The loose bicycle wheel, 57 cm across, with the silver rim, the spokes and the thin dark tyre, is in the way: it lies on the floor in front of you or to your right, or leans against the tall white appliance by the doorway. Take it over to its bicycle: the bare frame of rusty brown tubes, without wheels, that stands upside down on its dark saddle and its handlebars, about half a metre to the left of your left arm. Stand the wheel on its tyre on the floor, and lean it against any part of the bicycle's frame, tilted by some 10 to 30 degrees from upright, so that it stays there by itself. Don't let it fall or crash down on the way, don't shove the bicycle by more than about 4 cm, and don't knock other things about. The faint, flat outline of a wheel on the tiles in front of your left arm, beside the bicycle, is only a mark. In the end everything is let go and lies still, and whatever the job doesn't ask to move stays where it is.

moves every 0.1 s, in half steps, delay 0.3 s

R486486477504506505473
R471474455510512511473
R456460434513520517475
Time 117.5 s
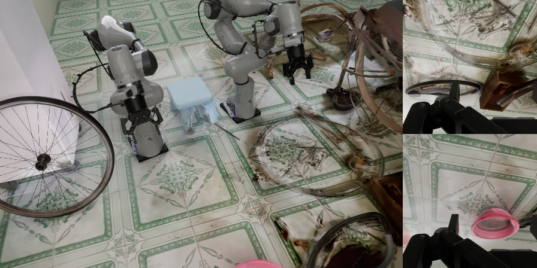C543 R435693448522587456590500544088e383649589 L598694530520588458589502546089e518649657

R459464440514518515485
R456462434516520519495
R449460433517522522500
R444454427521526524500
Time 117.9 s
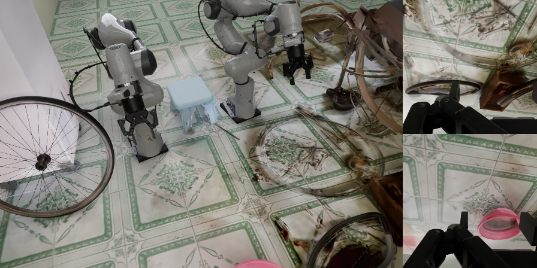C543 R431689443517589457592502539061e386644585 L598694530520588458589502546089e518649657

R457462444516520519500
R453462442516520519500
R446460442517524522500
R441456443518526525500
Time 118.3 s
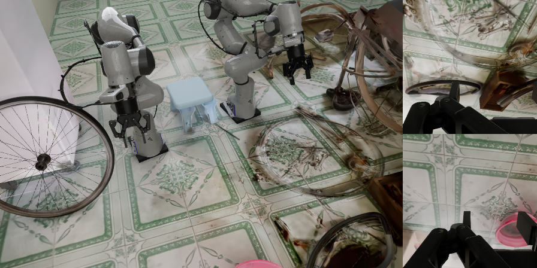C543 R424684433505593463595507530062e393635575 L598694530520588458589502546089e518649657

R435452440520528526500
R430450437521530527500
R438456444521528524500
R432456446522528525500
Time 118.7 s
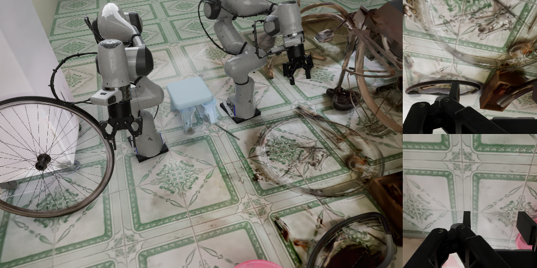C543 R416680427493595469597514522062e398629565 L598694530520588458589502546089e518649657

R429454448521530527500
R438458456519526523500
R433458460521530524500
R425456462521532527500
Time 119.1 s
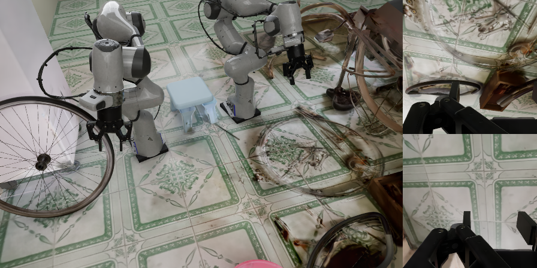C543 R406675421479596480597523511062e404625552 L598694530520588458589502546089e518649657

R440462469517526522500
R434462470518528525500
R427460475521532527500
R441464481517526522500
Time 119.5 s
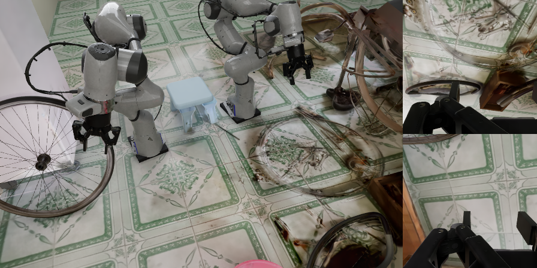C543 R395671416465594494594535501062e407623538 L598694530520588458589502546089e518649657

R435464480517530522500
R426464484520532526500
R416462489522536529500
R410462491524538530500
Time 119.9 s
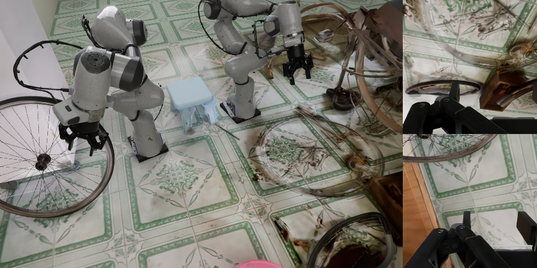C543 R386668414456590506590544494062e409623527 L598694530520588458589502546089e518649657

R410466495525540532500
R410468498525542532500
R412470503525542532500
R414472507523542532500
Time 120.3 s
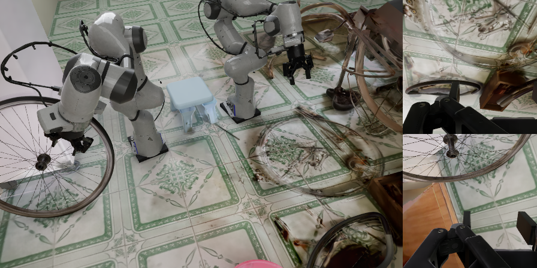C543 R373664415446580524580558486062e409625515 L598694530520588458589502546089e518649657

R416474512523540532500
R419476519523540532500
R421476523523540532500
R424478527523540532500
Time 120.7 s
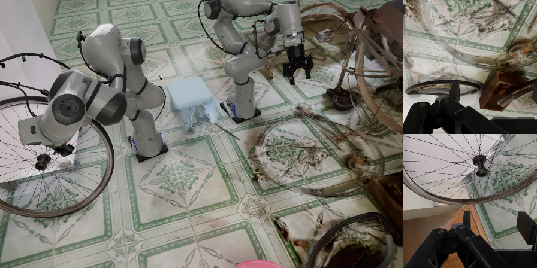C543 R357661417440564547564574481062e409631500 L598694530520588458589502546089e518649657

R428480531521540531500
R431482533521542531500
R435482535523542532500
R438484537522540534500
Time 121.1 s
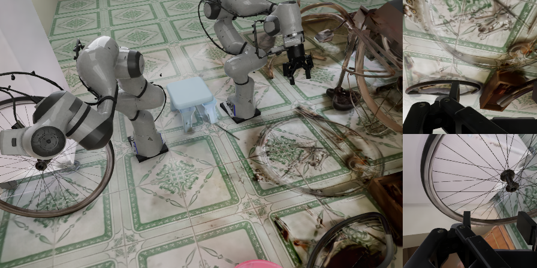C543 R345659422441547565548586481062e407637489 L598694530520588458589502546089e518649657

R442486538522540534500
R448488541522540534500
R452486541522540534500
R455488543522540534500
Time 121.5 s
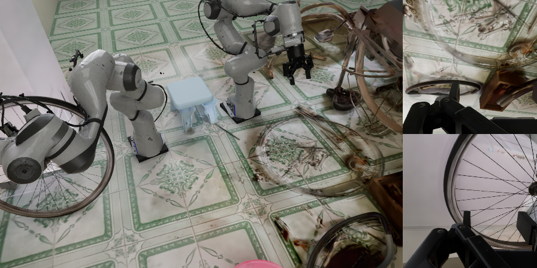C543 R335658428448531579532593484062e405642482 L598694530520588458589502546089e518649657

R461488542523540535500
R466488541522538534500
R480490525515528525500
R486492524508518519500
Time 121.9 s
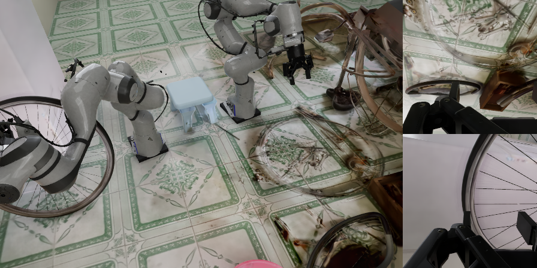C543 R327658435460513591515599492062e401649476 L598694530520588458589502546089e518649657

R493490524503512514500
R495486527501508510500
R494486529502508508500
R493488531501506505500
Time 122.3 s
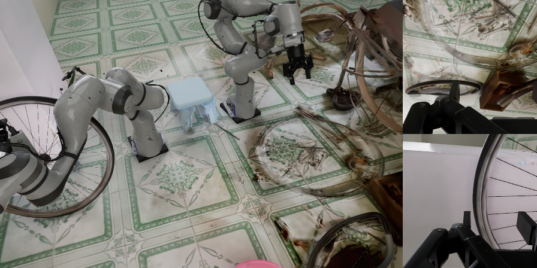C543 R323658440469502595505600499062e398653472 L598694530520588458589502546089e518649657

R495488532501506505500
R495488532501504505500
R495488532501504505500
R495488532
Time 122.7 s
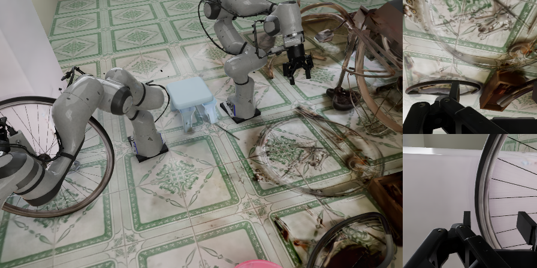C543 R321658442472501596502600500062e397653472 L598694530520588458589502546089e518649657

R497486528
R498486522
R499488518
R501488514
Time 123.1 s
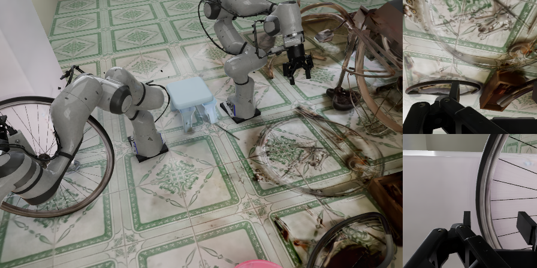C543 R320658445474500597501600501062e397652473 L598694530520588458589502546089e518649657

R501488514
R500488512
R500490512
R500494507
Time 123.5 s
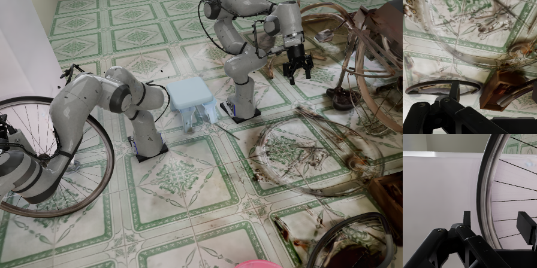C543 R320658445474500597501600501062e397652474 L598694530520588458589502546089e518649657

R501498503
hold
R500502496
R501502494
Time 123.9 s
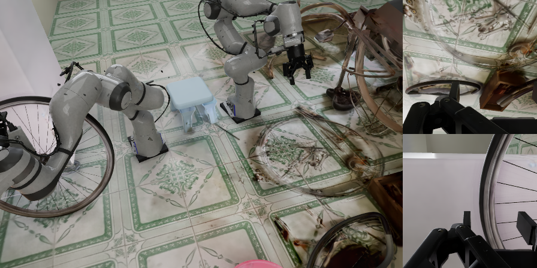C543 R320656447475500597500600500062e397650475 L598694530520588458589502546089e518649657

R499502495
hold
hold
hold
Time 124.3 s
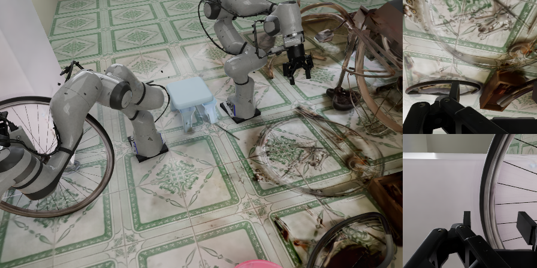C543 R321656447474500597500600500062e397650475 L598694530520588458589502546089e518649657

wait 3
R490502529
R482504557
R476506583
R473506603
R475506608497500498500
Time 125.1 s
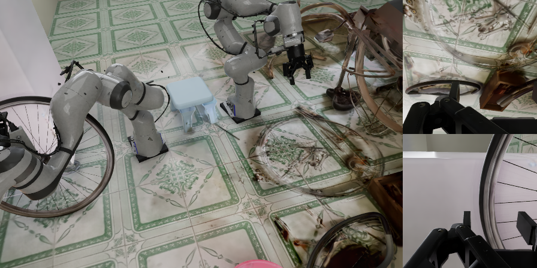C543 R319657449474499596499600501062e397647478 L598694530520588458589502546089e518649657

R478508603
R488510579
R491510567
R494510557
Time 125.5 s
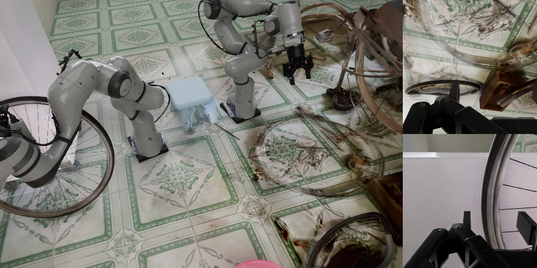C543 R315657461475499597499600501062e397641485 L598694530520588458589502546089e518649657

R493508551
R492506544
R493504540
R493502535
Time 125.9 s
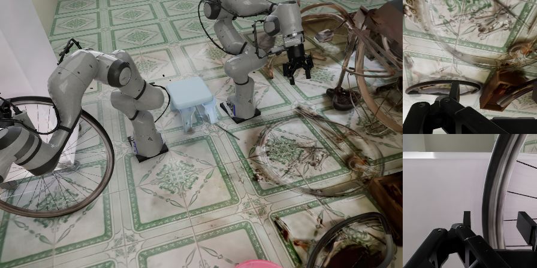C543 R314657469474500597499600500062e397636492 L598694530520588458589502546089e518649657

R493500531
R491500530
R491500530
R491500530
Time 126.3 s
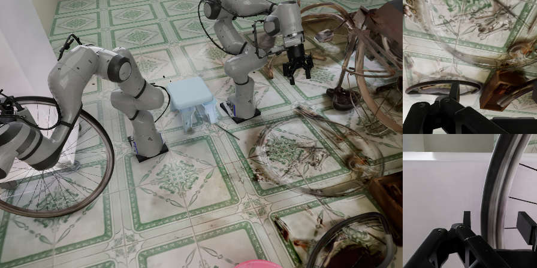C543 R313658473474500597500600499062e397634495 L598694530520588458589502546089e518649657

R493498524
R494498518
R496498511
R497498510
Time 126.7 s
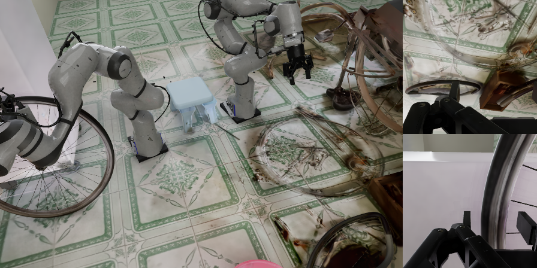C543 R312658475474500596500600500062e397633497 L598694530520588458589502546089e518649657

R495498509
R496498507
R497498505
hold
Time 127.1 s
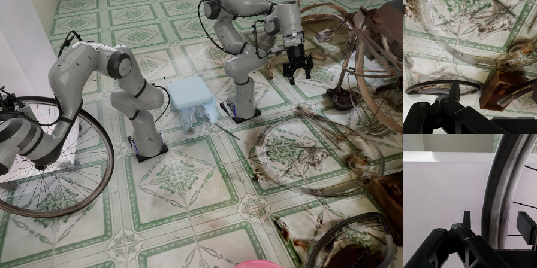C543 R312658476474500596500600499062e397632498 L598694530520588458589502546089e518649657

hold
hold
hold
R499504509
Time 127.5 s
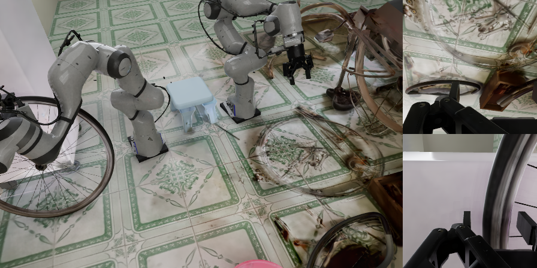C543 R312658477474501597500600499062e397632499 L598694530520588458589502546089e518649657

R496508519
R496508519
R498506515
R499502509499500502460
R501500503499500502460
R500500500499500502460
R500498500500500500460
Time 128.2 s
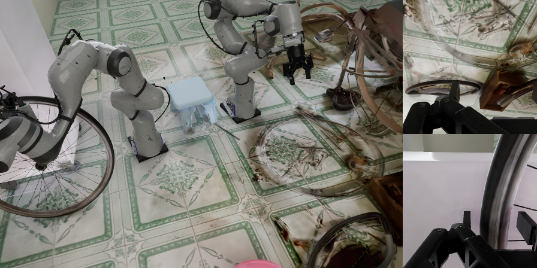C543 R311659479474501597500600499055e397631500 L598694530520588458589502546089e518649657

R501490503501500503460
R501488503501502503460
R501488503501502503460
R501488503501502503460
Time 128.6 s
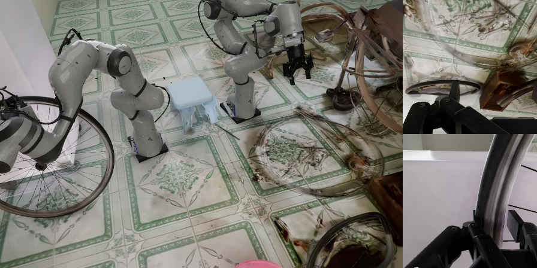C543 R311660479473501596500600499039e397631500 L598694530520588458589502546089e518649657

R501488503
R501488503
R501488503
R501488503
R506484482
R510478460
R514474438502498501490
R519472418
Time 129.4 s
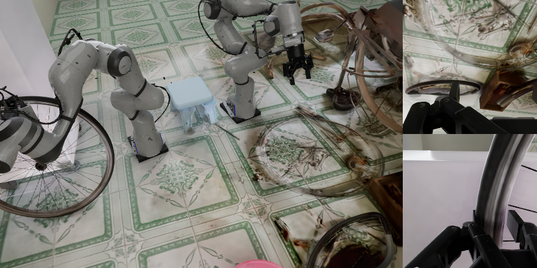C543 R311660479473501596500600499039e397631500 L598694530520588458589502546089e518649657

R522470404504494498490
R522468397507494497490
R522462392508490495490
R521456391508486495490
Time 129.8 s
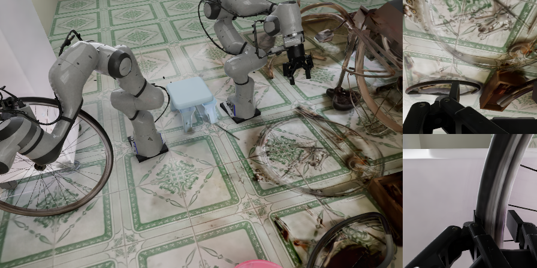C543 R312658472470503595498600497038e398633497 L598694530520588458589502546089e518649657

R522452392509480496490
R522450392509474496464
R523454399508468495466
R525462400507464492466
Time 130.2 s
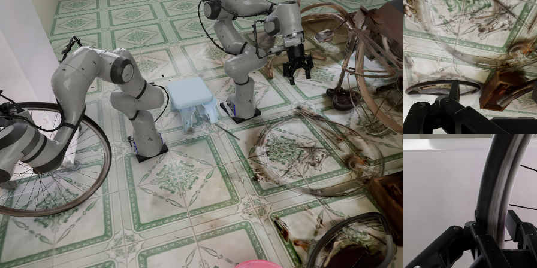C543 R314655459462502593498600497034e400636492 L598694530520588458589502546089e518649657

R527470404505458491466
R529474412505454491490
R531468421507450492490
R531464428507448492490
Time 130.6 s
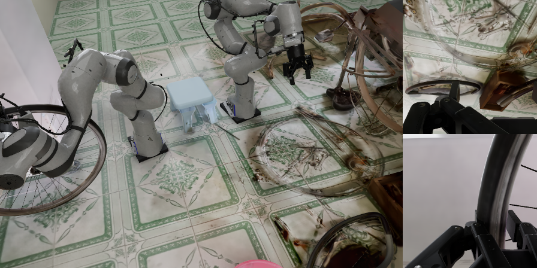C543 R318651445446500584497600498034e403636491 L598694530520588458589502546089e518649657

R536454433509444493490
R541448436509442493490
R546448434508440495490
R552452436509440496490
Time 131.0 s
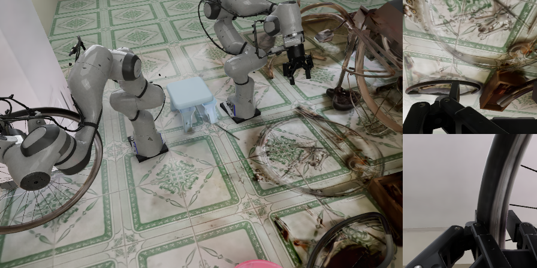C543 R323648434429501570498600497034e407633496 L598694530520588458589502546089e518649657

R557464436509438496490
R561474436511438497490
R566480440511438497490
R573482441510438499490
